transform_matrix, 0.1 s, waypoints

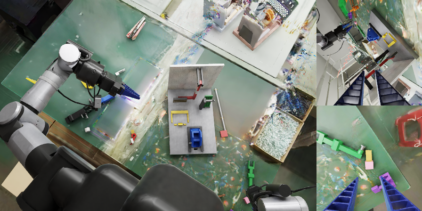R 240 -328 71, 7 -5 -100, -57 -82 0, 48. L 330 253 215, 11 -90 -43, 44 43 -79, 24. Camera 118 25 1130, 24 15 -96, 53 -85 0
right matrix: 0.816 -0.574 0.068 0.240 -0.572 -0.819 -0.054 -0.328 0.086 0.005 -0.996 0.071; gripper: 0.048
left matrix: -0.894 0.436 0.105 0.330 0.102 0.426 -0.899 0.253 -0.436 -0.793 -0.426 0.215; gripper: 0.024

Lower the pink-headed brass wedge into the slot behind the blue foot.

right matrix: 0.818 -0.571 0.070 0.239 -0.569 -0.821 -0.050 -0.329 0.086 0.002 -0.996 0.054
left matrix: -0.894 0.435 0.105 0.330 0.102 0.427 -0.898 0.253 -0.436 -0.793 -0.426 0.215; gripper: 0.026
